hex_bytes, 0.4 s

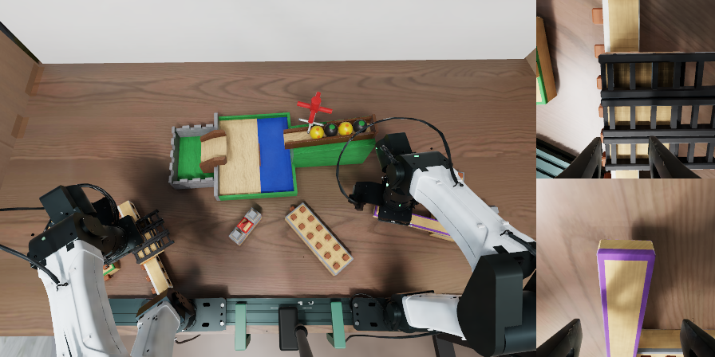R 297 726 184, 25 97 -4, 23 -2 97, 57. L -325 674 97, -10 99 14, 85 1 52, 29. Camera 806, -2 94 34, 100 2 0

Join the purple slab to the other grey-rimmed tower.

8267F88B380081381D5DB800800800800800800B1B
